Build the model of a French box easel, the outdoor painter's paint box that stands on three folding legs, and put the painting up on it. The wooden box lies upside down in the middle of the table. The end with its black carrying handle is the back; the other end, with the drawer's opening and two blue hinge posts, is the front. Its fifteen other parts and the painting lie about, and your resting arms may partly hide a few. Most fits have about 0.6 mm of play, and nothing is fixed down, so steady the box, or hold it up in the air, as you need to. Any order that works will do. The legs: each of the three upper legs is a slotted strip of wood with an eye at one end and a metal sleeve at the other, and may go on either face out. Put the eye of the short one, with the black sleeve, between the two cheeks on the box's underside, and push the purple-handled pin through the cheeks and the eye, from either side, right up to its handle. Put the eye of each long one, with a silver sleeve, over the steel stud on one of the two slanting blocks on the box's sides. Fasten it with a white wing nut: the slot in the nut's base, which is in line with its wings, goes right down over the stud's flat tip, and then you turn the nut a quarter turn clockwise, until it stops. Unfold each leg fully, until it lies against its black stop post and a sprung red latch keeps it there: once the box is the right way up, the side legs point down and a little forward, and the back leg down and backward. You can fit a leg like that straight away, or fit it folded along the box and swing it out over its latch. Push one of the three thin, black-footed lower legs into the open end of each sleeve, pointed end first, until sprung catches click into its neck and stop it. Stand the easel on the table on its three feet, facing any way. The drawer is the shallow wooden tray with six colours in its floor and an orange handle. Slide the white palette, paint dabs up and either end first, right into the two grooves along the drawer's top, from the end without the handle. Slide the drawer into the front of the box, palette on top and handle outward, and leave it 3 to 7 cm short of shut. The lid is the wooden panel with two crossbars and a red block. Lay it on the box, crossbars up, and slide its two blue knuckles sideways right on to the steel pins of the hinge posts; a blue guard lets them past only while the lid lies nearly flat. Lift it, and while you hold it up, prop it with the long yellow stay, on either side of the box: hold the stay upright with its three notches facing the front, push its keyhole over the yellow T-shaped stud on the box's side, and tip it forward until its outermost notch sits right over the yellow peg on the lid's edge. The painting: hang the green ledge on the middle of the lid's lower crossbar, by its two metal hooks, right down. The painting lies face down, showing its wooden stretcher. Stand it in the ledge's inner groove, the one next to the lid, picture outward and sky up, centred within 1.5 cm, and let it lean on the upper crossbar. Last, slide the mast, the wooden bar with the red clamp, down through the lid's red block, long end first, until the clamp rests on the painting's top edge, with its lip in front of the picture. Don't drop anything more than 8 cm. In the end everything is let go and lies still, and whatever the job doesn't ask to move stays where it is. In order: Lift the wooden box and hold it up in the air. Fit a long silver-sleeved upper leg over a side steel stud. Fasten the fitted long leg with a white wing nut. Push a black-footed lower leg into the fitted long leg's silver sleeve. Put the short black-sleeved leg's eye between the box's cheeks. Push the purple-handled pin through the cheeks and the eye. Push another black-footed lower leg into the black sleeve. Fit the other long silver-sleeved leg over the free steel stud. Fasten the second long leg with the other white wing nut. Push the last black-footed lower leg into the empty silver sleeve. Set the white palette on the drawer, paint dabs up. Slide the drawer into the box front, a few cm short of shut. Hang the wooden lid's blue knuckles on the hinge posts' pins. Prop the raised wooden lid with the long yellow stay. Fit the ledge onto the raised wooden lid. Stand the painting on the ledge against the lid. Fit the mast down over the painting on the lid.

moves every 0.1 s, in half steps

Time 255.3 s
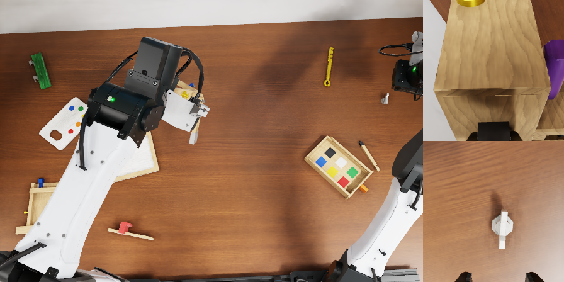C568 R623701365506596528597501477027 L471655336490577563454552428014

R517516507496502494500
R515516509498502494500
R515516509498502494500
R515518507498502494500
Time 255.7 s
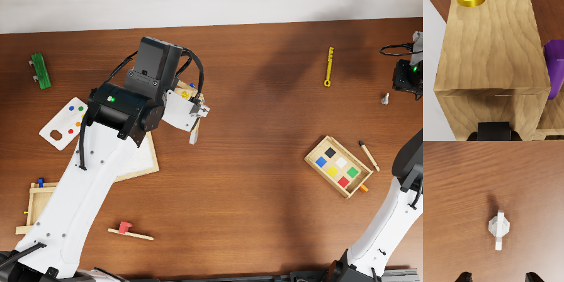C568 R624701365506596527597500477027 L471655336490577563454552428014

R510514505498502494500
R508508505
R504500506
R502498506
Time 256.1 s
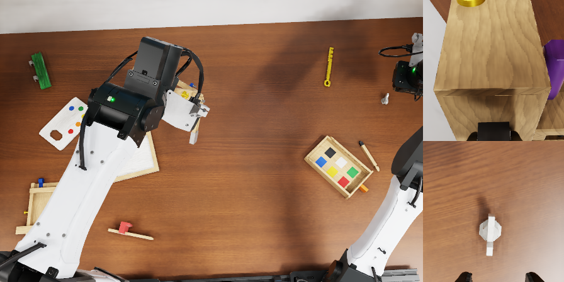C568 R625703365509596526597498476027 L471655336490577563454552428014

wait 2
R496500502
hold
R494528502494502504500
R490550505490504507500
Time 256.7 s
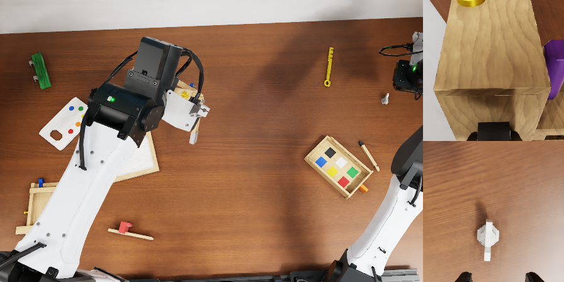C568 R626704366509596526597498476027 L471655336490577563454552428014

R490554501488506507500
R490552495488506507500
R490538497490506505500
R490530501492506505500
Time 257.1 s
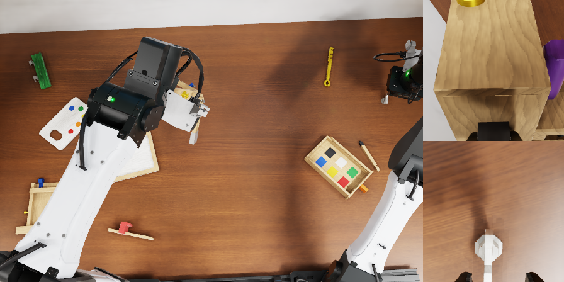C568 R626713366507598521596499474027 L471655336490577563454552428014

R490528501492504505500
R488526499494504504500
R488522499
R486518497
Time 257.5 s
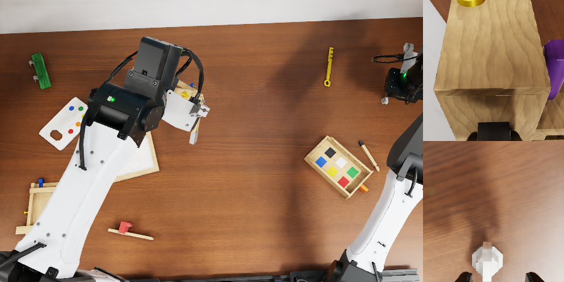C568 R626716367506598519596500472027 L471655336490577563454552428014

R486518497
R486524495
R485530493494500502500
R483532491492500505500
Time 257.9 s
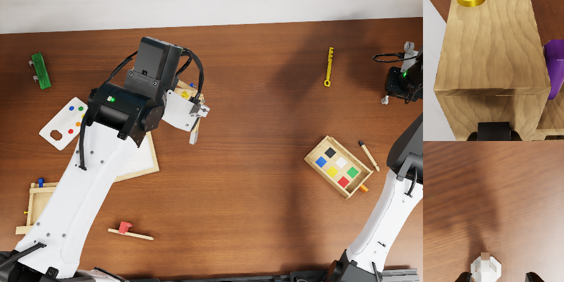C568 R627717368507598521596499472027 L471655336490577563454552428014

R483532487490500505500
R483526487492500505500
R483518489494500504500
R483514489494500502500
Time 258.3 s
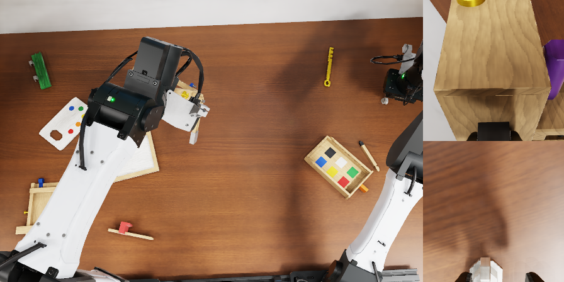C568 R627719367506598519596500472027 L471655336490577563454552428014

R483514489494500502500
R485510493
R492502495
R498498496
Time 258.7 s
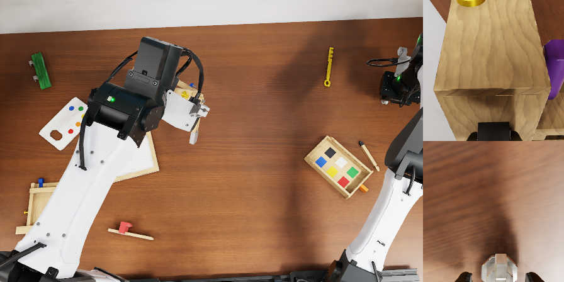C568 R624721366505598517596500472027 L471655336490577563454552428014

R500496498
R502492502
R502492502
R502492502
R502492502
R502492502
R502492502
R502492502
R502492502502500500473
